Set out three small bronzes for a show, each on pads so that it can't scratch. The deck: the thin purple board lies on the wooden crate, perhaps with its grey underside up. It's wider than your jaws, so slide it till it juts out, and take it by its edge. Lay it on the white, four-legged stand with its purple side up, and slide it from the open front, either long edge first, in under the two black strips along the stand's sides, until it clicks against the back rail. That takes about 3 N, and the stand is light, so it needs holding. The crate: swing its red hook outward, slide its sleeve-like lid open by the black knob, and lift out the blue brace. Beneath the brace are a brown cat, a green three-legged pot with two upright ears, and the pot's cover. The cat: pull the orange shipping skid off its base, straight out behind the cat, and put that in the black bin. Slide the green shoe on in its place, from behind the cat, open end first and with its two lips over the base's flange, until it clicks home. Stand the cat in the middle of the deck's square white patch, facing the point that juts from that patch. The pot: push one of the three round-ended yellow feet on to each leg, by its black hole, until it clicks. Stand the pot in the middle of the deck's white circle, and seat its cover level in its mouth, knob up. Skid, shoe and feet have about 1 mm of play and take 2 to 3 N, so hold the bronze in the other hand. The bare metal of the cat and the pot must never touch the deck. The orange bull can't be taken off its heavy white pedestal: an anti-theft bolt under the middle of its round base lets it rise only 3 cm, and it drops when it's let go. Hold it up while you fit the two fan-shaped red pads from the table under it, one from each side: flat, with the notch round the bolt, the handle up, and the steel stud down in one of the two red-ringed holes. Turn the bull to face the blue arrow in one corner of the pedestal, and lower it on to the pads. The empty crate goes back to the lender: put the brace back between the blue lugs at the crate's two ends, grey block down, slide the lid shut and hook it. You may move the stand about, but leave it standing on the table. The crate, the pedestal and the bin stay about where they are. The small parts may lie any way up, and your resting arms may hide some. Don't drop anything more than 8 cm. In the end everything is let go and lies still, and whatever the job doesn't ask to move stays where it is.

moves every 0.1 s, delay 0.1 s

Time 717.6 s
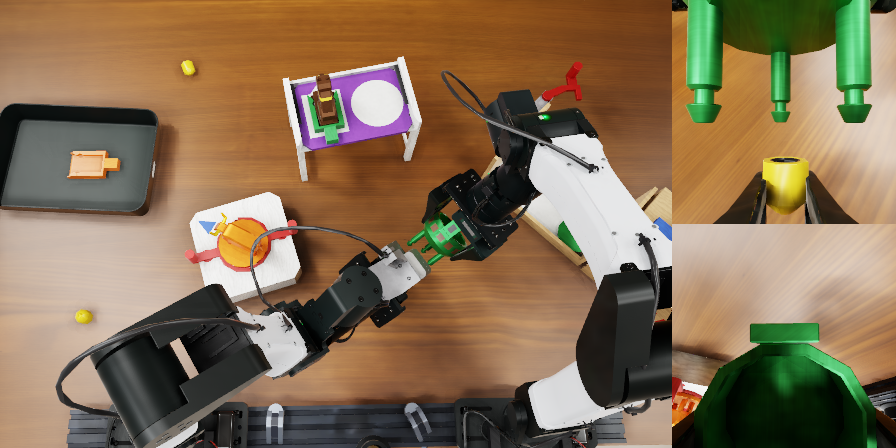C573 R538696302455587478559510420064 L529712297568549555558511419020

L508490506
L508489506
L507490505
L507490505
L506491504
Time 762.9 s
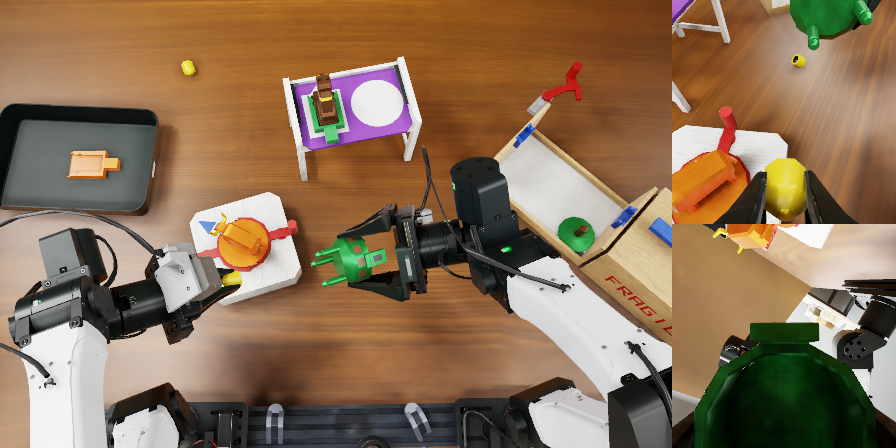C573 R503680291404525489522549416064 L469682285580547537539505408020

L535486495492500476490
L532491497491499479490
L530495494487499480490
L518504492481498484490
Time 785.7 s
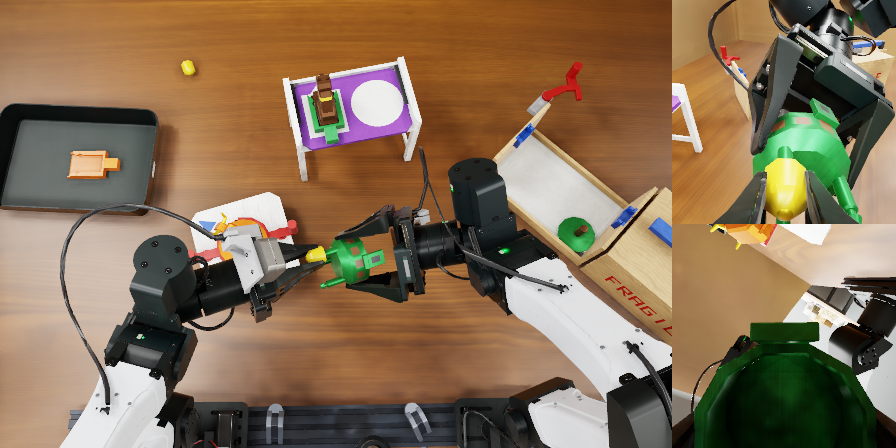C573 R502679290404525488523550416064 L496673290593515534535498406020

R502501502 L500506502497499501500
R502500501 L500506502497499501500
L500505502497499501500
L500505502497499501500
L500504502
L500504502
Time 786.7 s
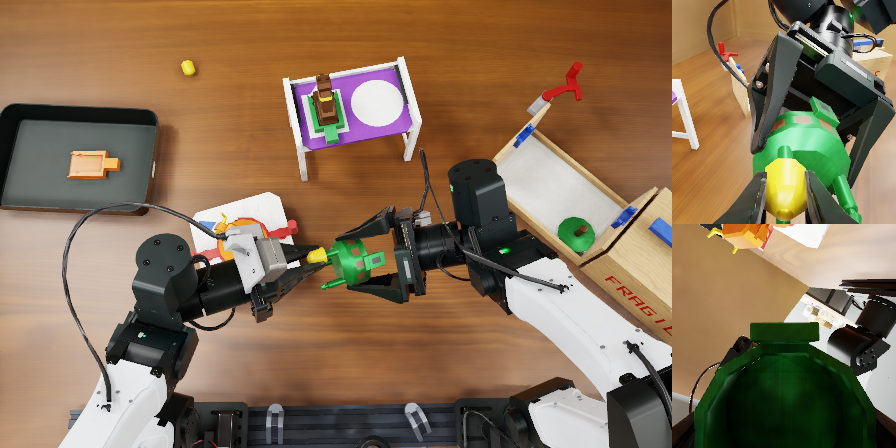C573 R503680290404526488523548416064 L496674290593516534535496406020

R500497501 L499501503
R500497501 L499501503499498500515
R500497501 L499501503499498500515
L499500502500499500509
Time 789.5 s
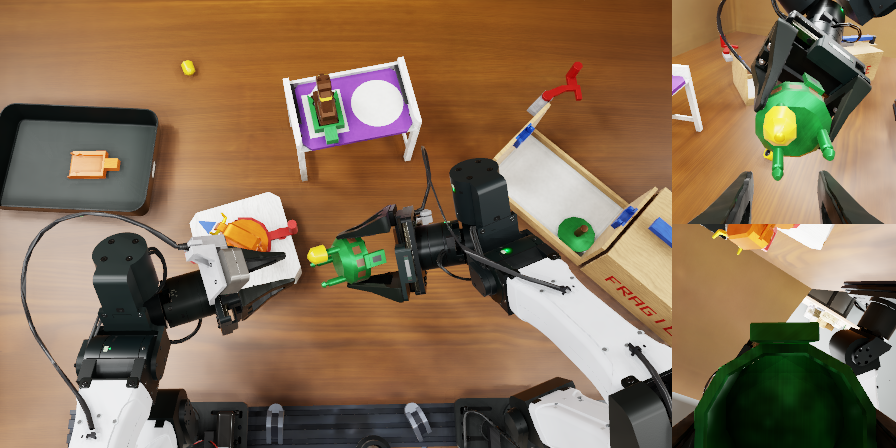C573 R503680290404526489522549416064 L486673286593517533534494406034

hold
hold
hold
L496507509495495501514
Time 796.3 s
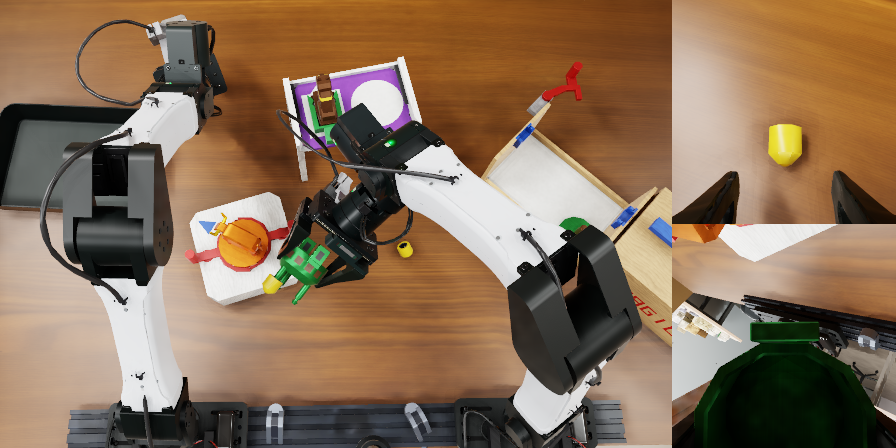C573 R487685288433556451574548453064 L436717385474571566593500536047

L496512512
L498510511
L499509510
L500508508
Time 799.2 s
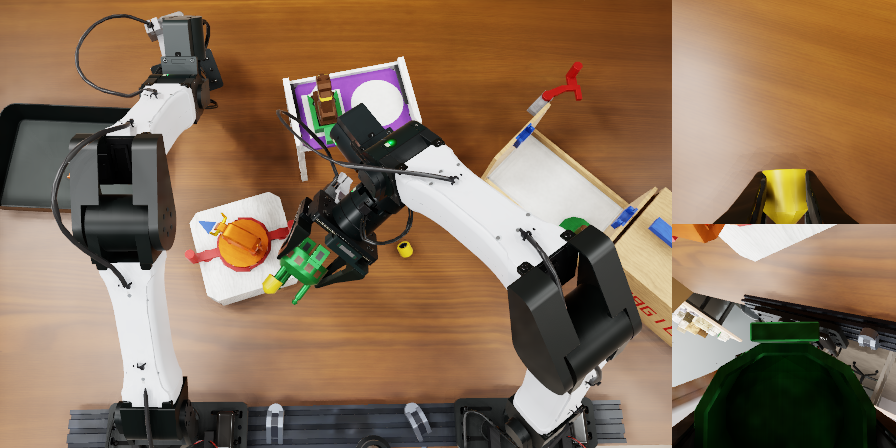C573 R487685288433556451574548453064 L434720390474572565593501536020

L501491501
hold
L501502500
L501502500
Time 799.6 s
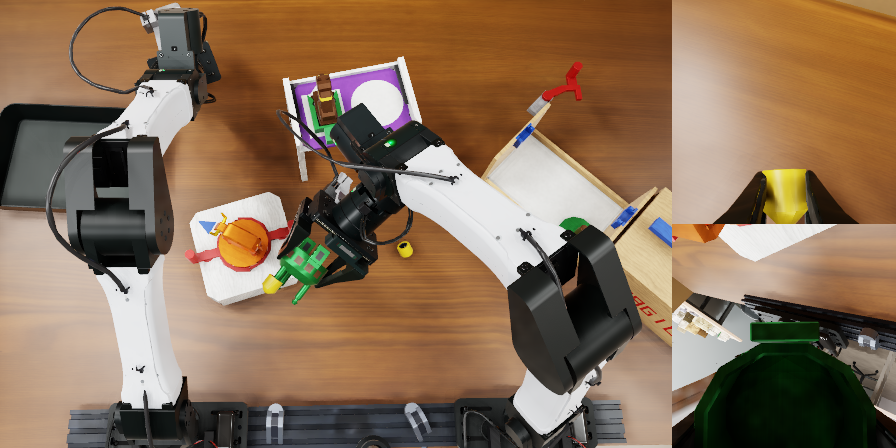C573 R487685288433556451574548453064 L434716390474570566593500536020

L501502500
L501502501
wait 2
L500503500
L500503499
L500503499
L500503499
L500503499
L500503499
L500503499
L500503499
L500503500
R499502499500498498490 L510506489497502500490
R497504499500497495490 L520510478494505499490
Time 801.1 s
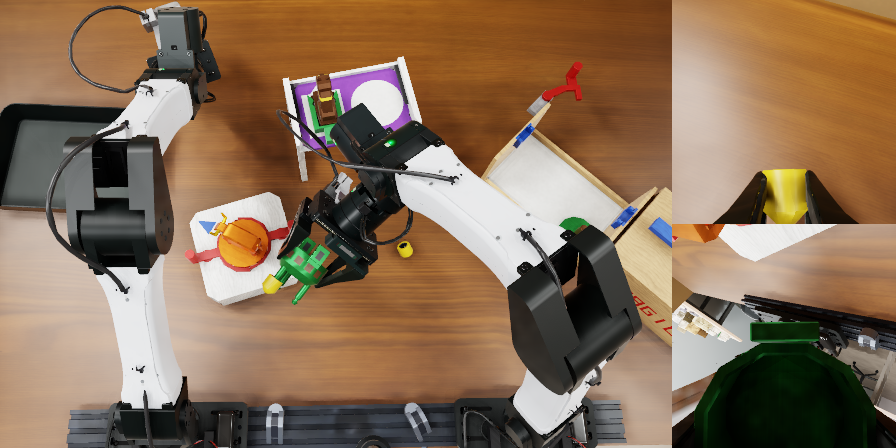C573 R487685288433556451575547453064 L434716390474570567593500536020

R496506499500495493490 L520503466493506500490
R497509500501494492490 L521487461495507500490
R499510502502494492490 L518474468498507501490
R501509503503496494490 L515468469500507501490
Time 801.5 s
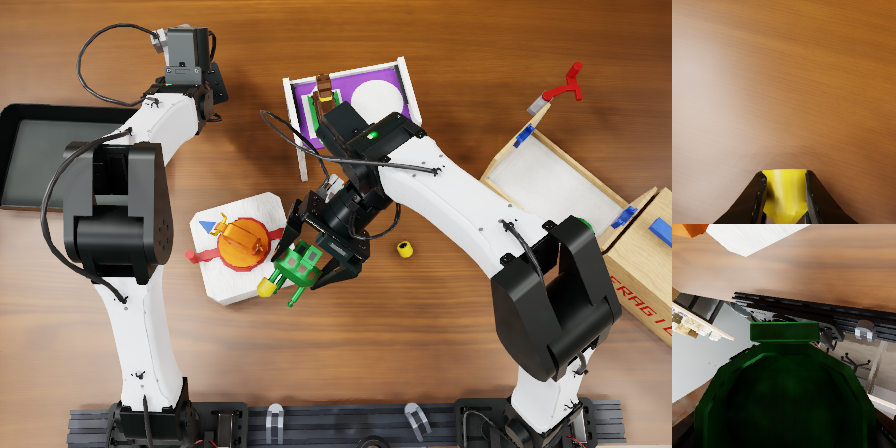C573 R485685288439558446579541454064 L438718380477575562595503532020

R502507502504497497490 L514474464498507502490
R503505501504498498490 L515479458496508502490
R503504501503498498490 L513485468497507502490
R503504501503499498490 L511483469498506503490
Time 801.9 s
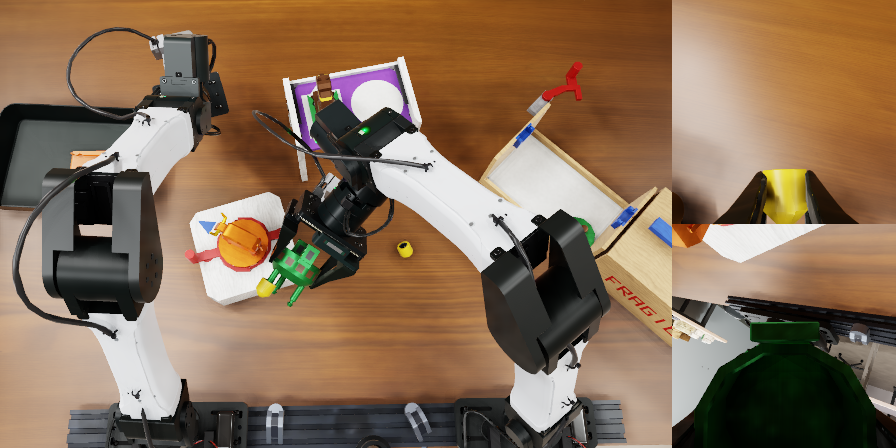C573 R485686288441560445581539456064 L441709370479576562596504527020

R502503501 L510483464497506504490
R502502500 L510481457496506505490
L508483469498505504490
L508483469499505504490
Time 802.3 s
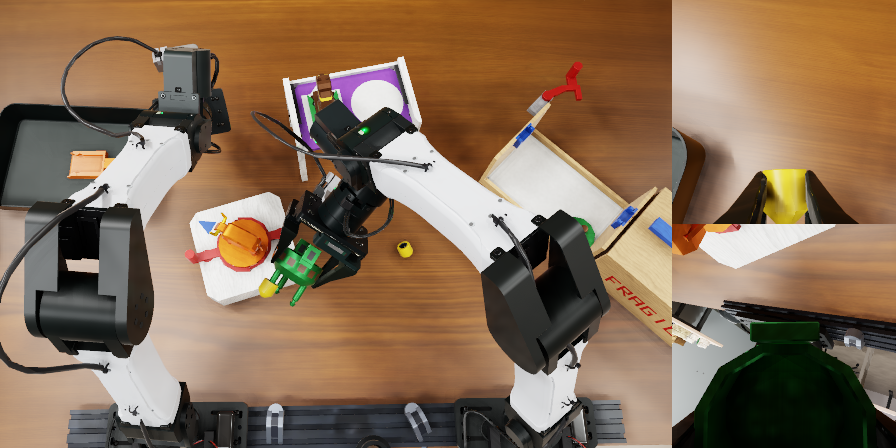C573 R486687288443562446582539457064 L444703360481577561597507522020

L507485464497505505490
L509484456496506506490
L506485469499505505490
L506485469500505506490
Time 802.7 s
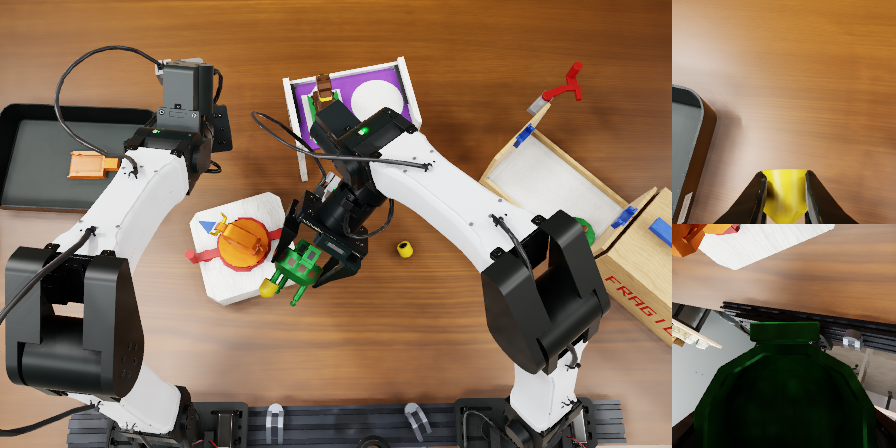C573 R486687288443562446582539458064 L447697350483578560598509516020

L506488464498505506490
L508487457497506507490
L505487469499505506490
L504488469500505506490
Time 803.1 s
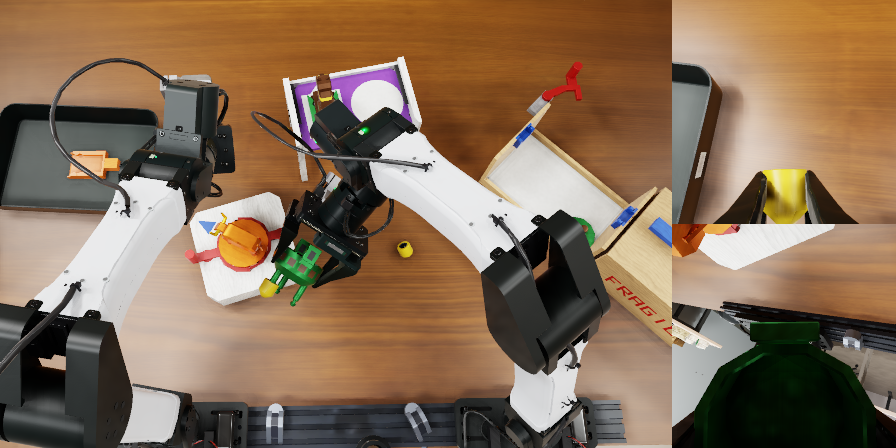C573 R486687288443562446582539458064 L450691340484578561599512510020

L505491464499506507490
L507489457498507507490
L505490470500505506490
L504491471501504506490
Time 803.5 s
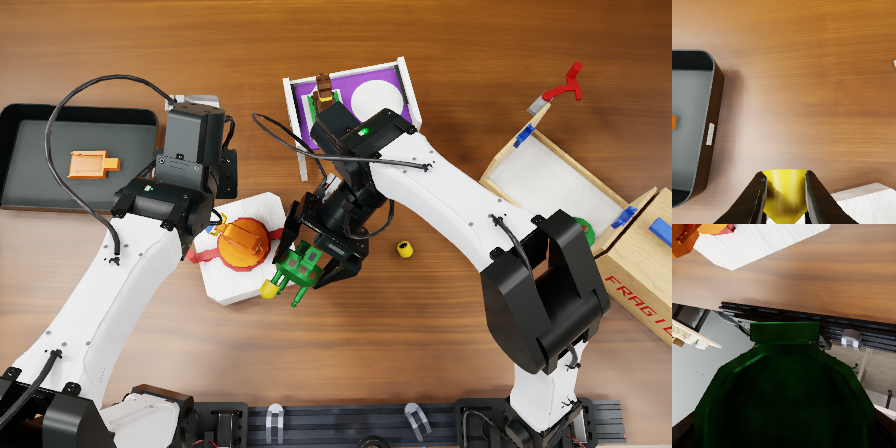C573 R486688288443562446582538457064 L453685330486577562599515503020

L505494465499505508490
L506491458499506508490
L503491471501504507490
L502493471502504506490
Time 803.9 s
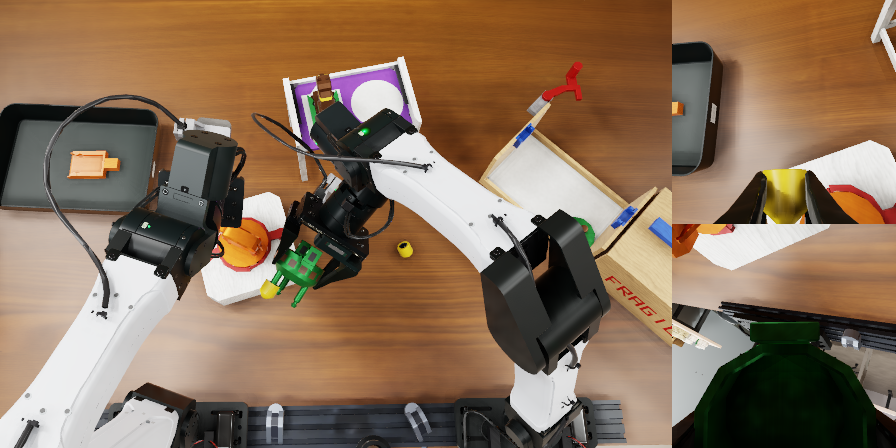C573 R486688288443562446582538457064 L457680319488576564598519496020

L504496466501504507490
L506494459502505507490
L503494472503503505490
L502496472503502505490
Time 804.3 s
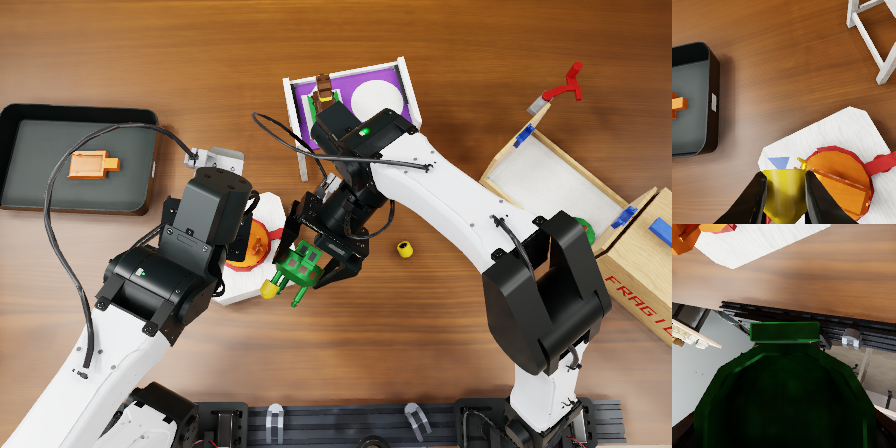C573 R486687288443562446582538458064 L460675309490574567596524488020

L503498467503503506490
L506496461504505506490
L501496474505502505490
L501499476506502504490
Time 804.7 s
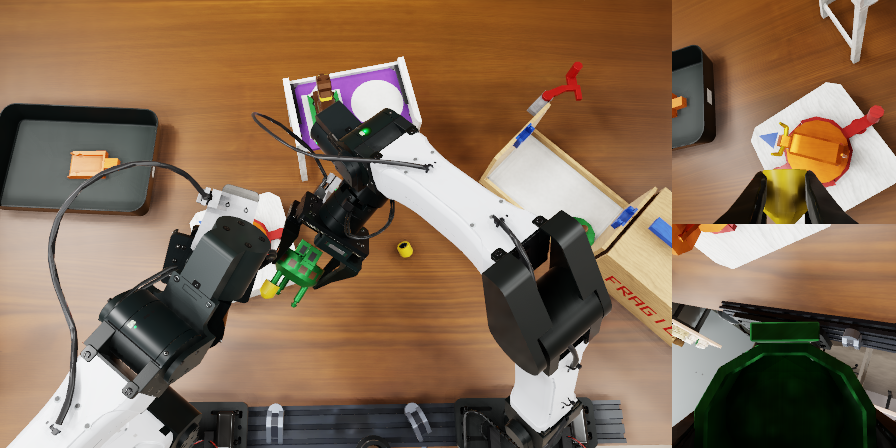C573 R486687288443562446582538458064 L464672297495571570594528479020

L504502470506503506490
L507501463507505506490
L502499478508500503490
L503502481510500501490
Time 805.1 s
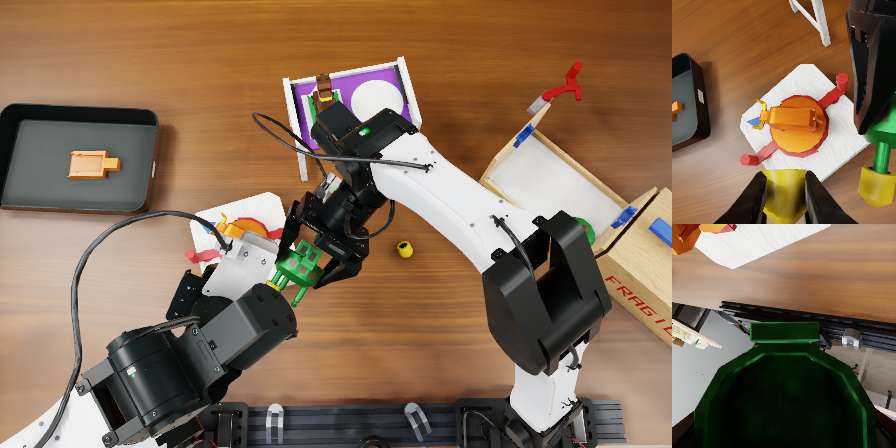C573 R486687288443562446582538458064 L469671286500569572589534468020

L505506476511503502490
L510510470512506503490
L505505484512500499490
L508511489513499495490
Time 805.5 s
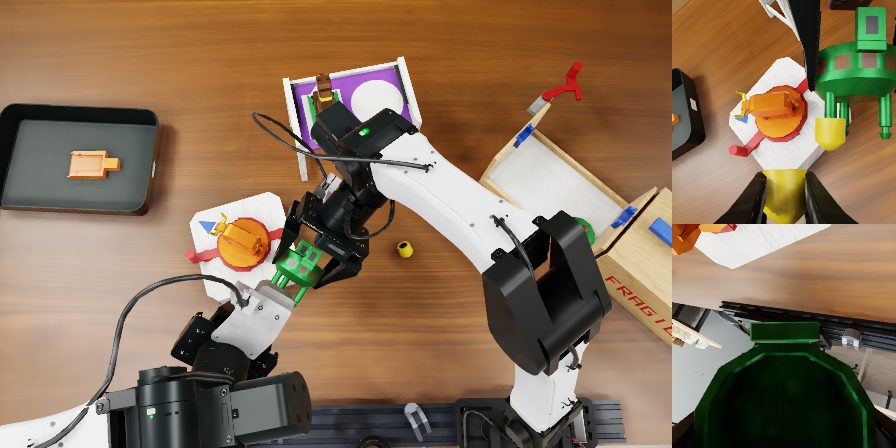C573 R486687288443562446582538458064 L472673275506565576582540459020

L509519487513503495490
L510524484513506497490
L510526492512504496490
L509524499510503495490
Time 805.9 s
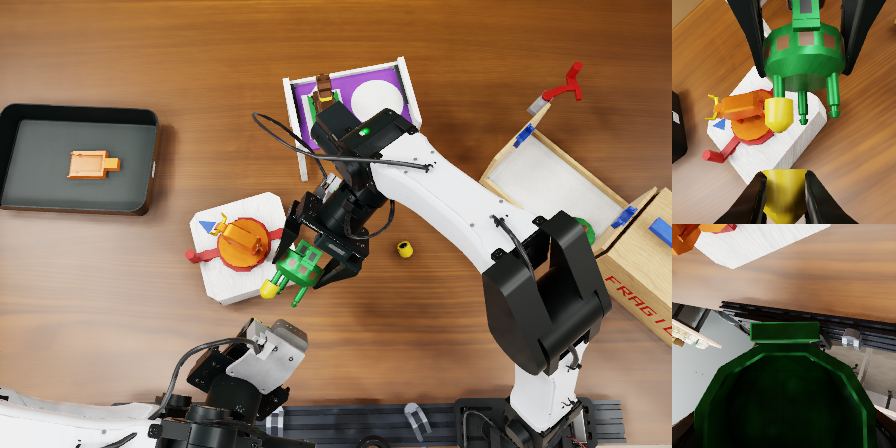C573 R486687288443562446582538458064 L477680269514558580579542456020

L507522503509503497490
L504518504508504500490
L501513504508504502490
L501508507507503503490
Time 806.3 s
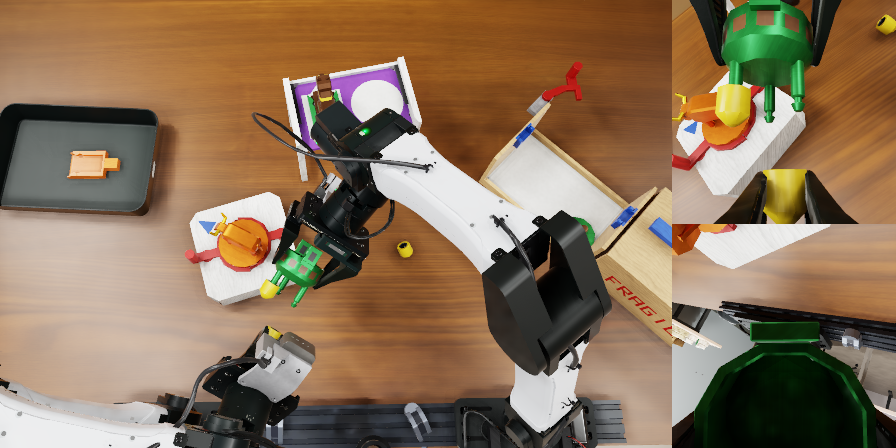C573 R486687288443562446582538457064 L480687268519555581581538455019

L502505509506502502490
L501503511506501503490
L498504513506500505490
L498503513506500505490
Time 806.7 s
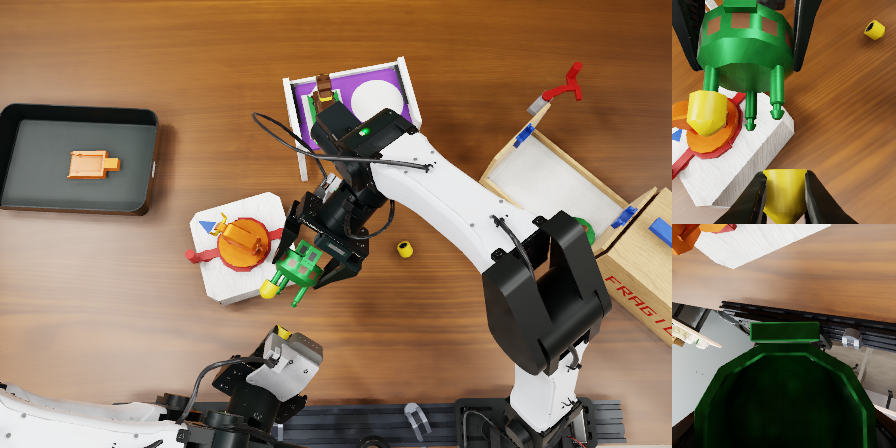C573 R486687288443562446582538457064 L483689268522554581581536454019

L497504513505500505490
L496504511505501505490
L494505508504501506490
L493505505504501507490
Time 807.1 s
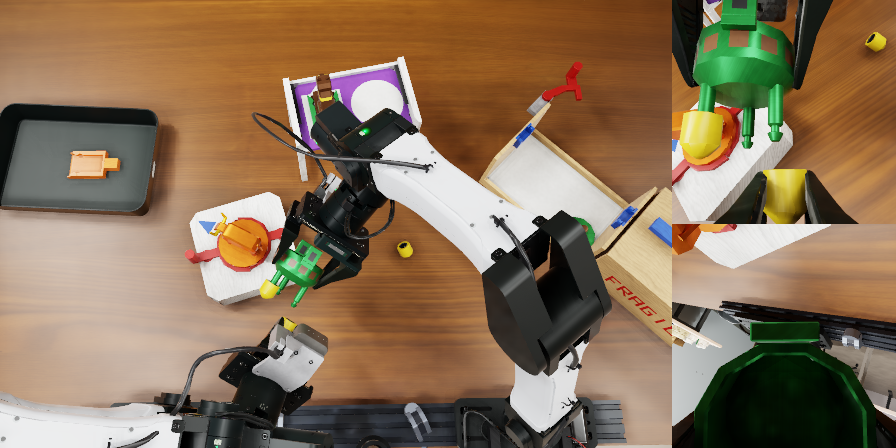C573 R486687288443562446582538457064 L485689271523552582582535455019

L493505504503500506490
L494505503503499504490
L494505503503499504490
L495504503503499503490
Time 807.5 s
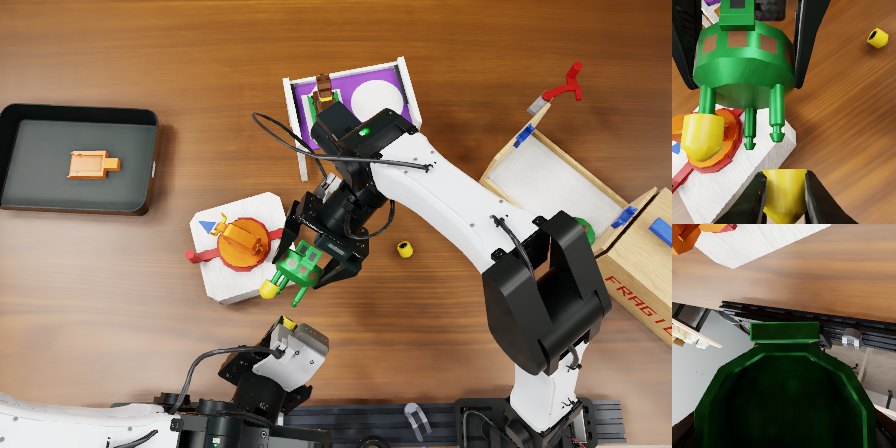C573 R486687288443562446582538457064 L484689271522552582580538454019

L496501503
L498499503
L499499502
hold
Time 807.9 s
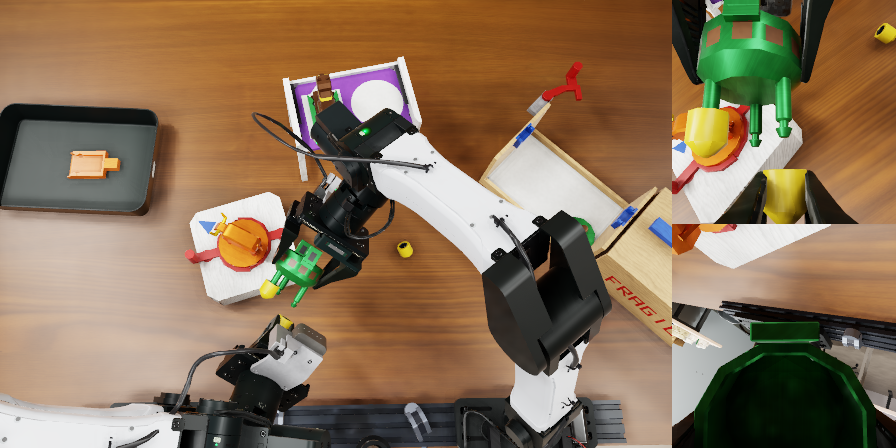C573 R486687288443562446582538457064 L483690272521551583580540455019

hold
hold
hold
L502501502499501500506
L503503504
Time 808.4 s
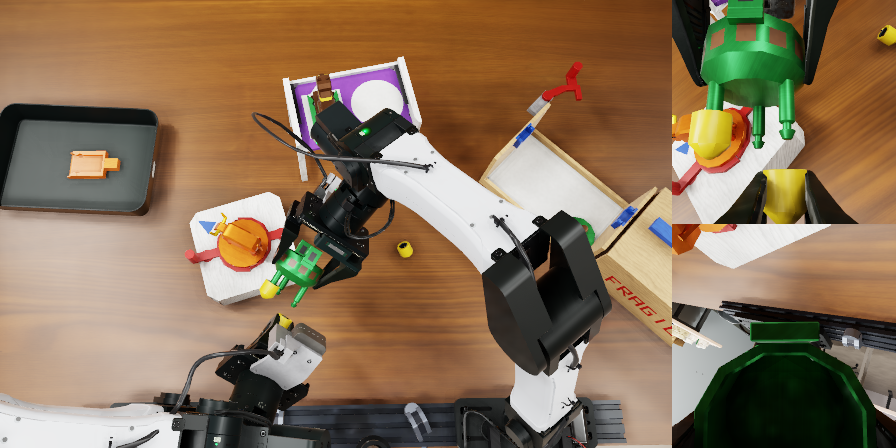C573 R486687288443562446582538457064 L483690272521550584580540456019

L503504505499502501500
L503504505499503502500
L503503505498504502500
L502504502498504503500
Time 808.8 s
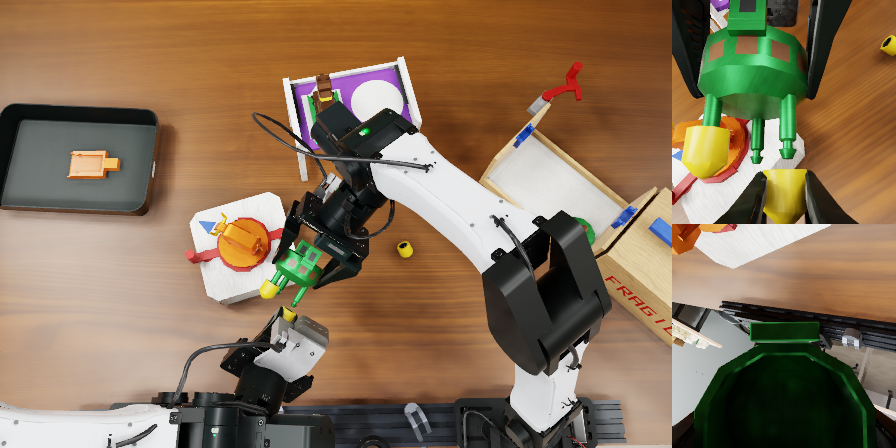C573 R486687288443562446582538457064 L485690275521549585582539457020

L502504499498504504500
L502503498498503503500
L502502498498502501500
L502502498
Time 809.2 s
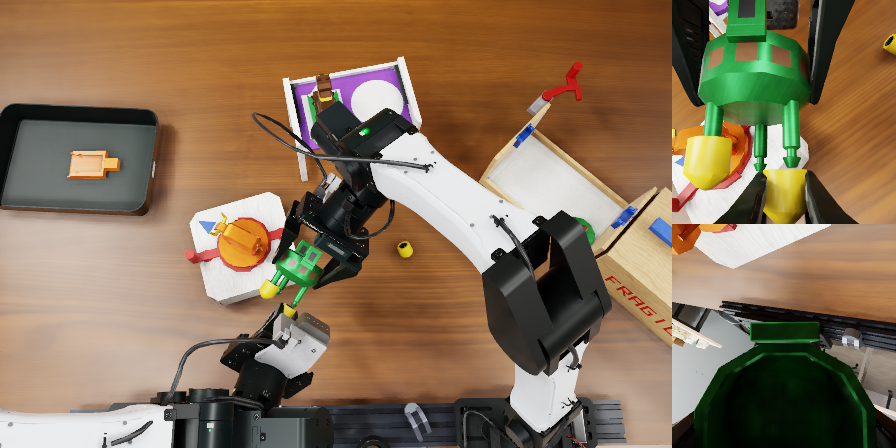C573 R486687288443562446582538457064 L484690276521548585580542456020

L502502498497501500500
L502503498497501500500
L503502498497501499500
L503502497497502499500
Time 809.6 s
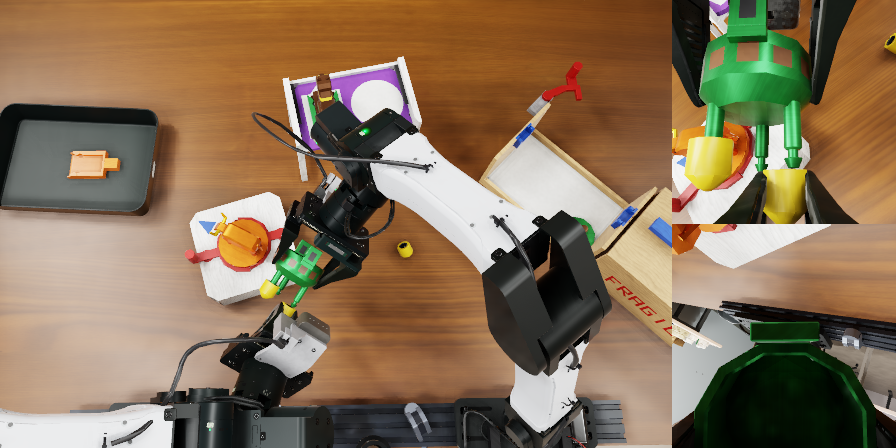C573 R486687288443562446582538457064 L484690276521549585580542456020

L503502497
L502501498
hold
hold
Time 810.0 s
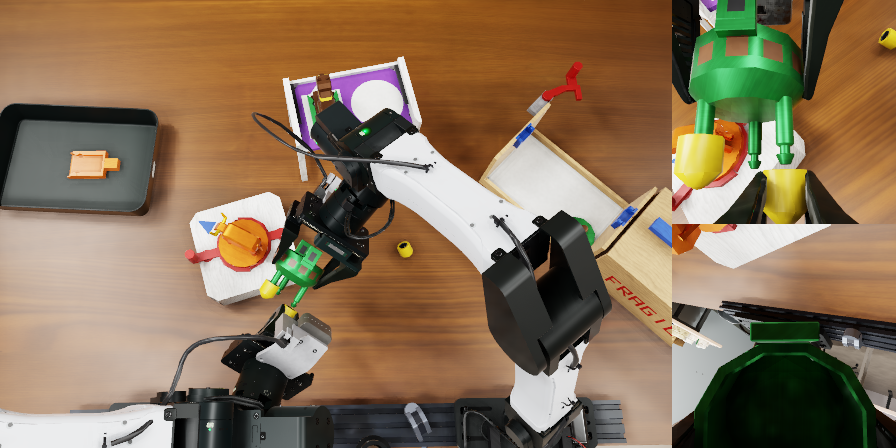C573 R486687288443562446582538457064 L485691275522550583579541454020

hold
hold
hold
L501498501501499498500
L503497502501498496500
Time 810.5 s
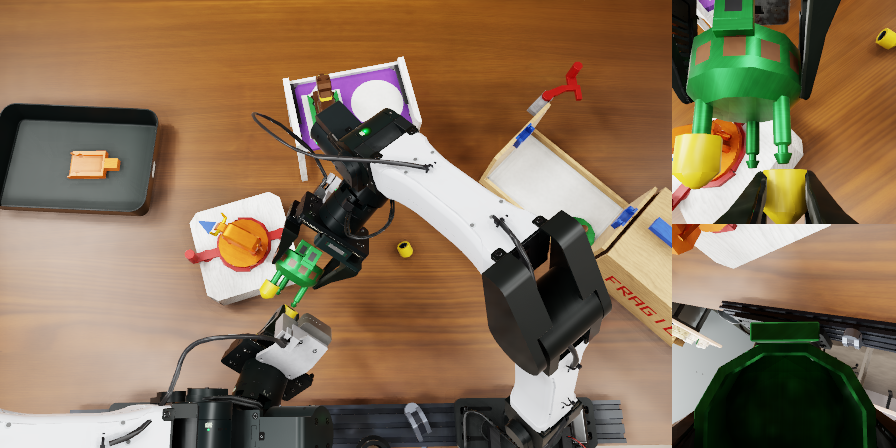C573 R486687288443562446582538457064 L485691275523551583579540454020

L502497504501498498500
L501497505
L501497505502500502500
L502497505502501503500
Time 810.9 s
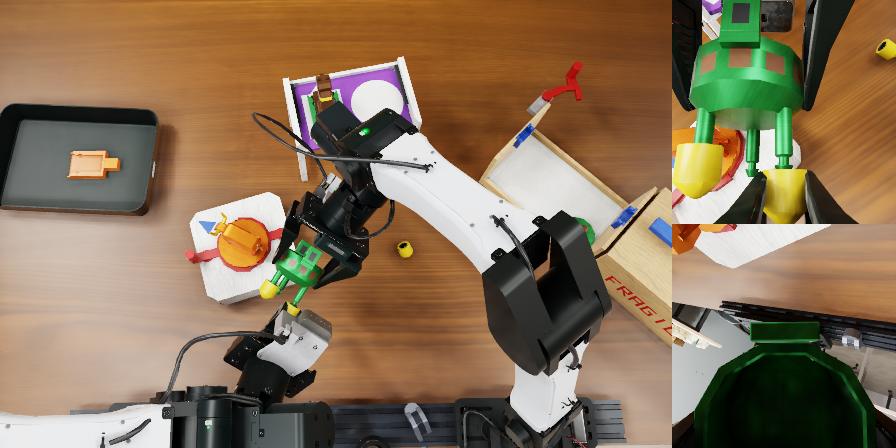C573 R486687288443562446582538457064 L486690276523550584581538455020

L501498503501502503500
L501499502501501503500
R499500498499499500490 L502498502501501501500
R498499495498499500490 L503495503501500498500
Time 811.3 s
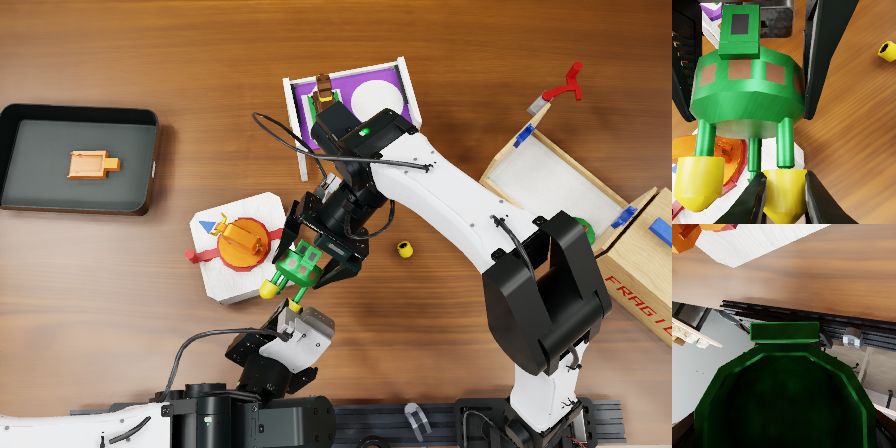C573 R486687288443562446582539457064 L486689277523549584580540455020

R497499494497499501490 L504493504501499497500
R496498492496499501490 L505491505502499496500
R495498489495498501490 L506489506502498495500
R495498488495498501490 L506488506503498495500
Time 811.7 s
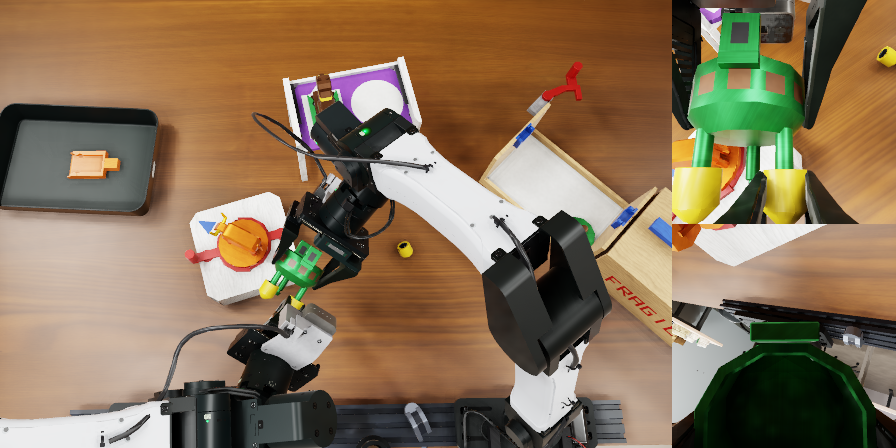C573 R486687288443561446582538457064 L487689278524549584581538455020

R494497486494498501490 L507486506503498494500
R493496484493498501490 L508484507504497493500
R492496483493497502490 L507484507504497493500
R491497483493497502490 L505484507504497494500
